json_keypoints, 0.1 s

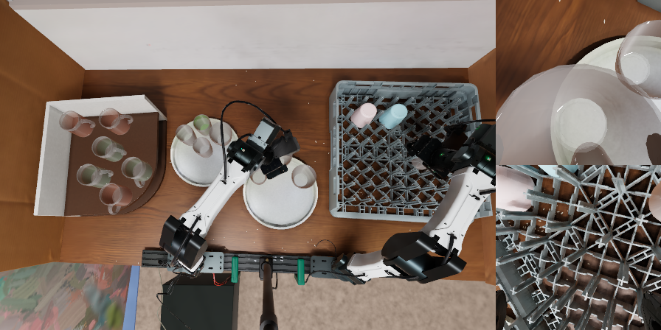R 362 -446 213, 39 10 -91, -54 -78 -32, 79. L 354 -26 176, 18 -41 -89, -91 -41 0, 85. Camera 146 7 1042, 20 7 -98, 3 -100 -6
{"right": {"points": [315.7, -458.7, 322.3, 389.3, -407.5, 228.3, 335.7, -485.1, 196.7]}, "left": {"points": [331.6, 22.9, 283.4, 305.8, -48.0, 176.4, 401.3, -4.9, 176.1]}}

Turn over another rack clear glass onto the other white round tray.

{"right": {"points": [325.8, -503.9, 303.9, 391.1, -487.6, 192.6, 323.4, -561.7, 187.4]}, "left": {"points": [328.0, 19.4, 287.6, 301.8, -50.5, 182.4, 390.8, -19.0, 181.7]}}
